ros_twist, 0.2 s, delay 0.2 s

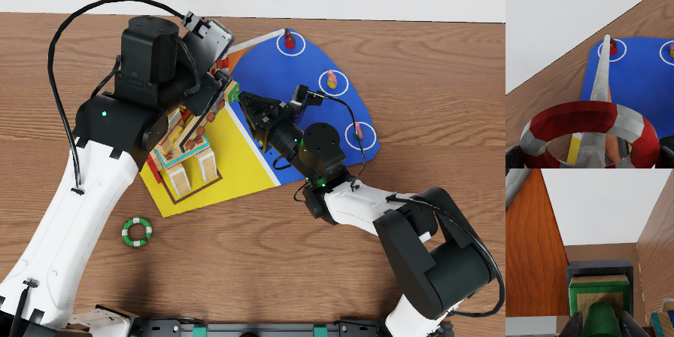R 413 34 200, 71 70 0, 0 1 -100, 18. L 415 95 315, 74 -38 -55, -56 -80 -22, 60. Camera 15 40 893, 36 -3 -93, 0 -100 3

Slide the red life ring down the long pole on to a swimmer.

right_twist: {linear: {x: 0.000, y: 0.000, z: 0.000}, angular: {x: 0.00, y: 0.00, z: 0.00}}
right_gripper: {position: 0.016}
left_twist: {linear: {x: 0.005, y: 0.006, z: 0.001}, angular: {x: 0.05, y: -0.02, z: 0.01}}
left_gripper: {position: 0.020}
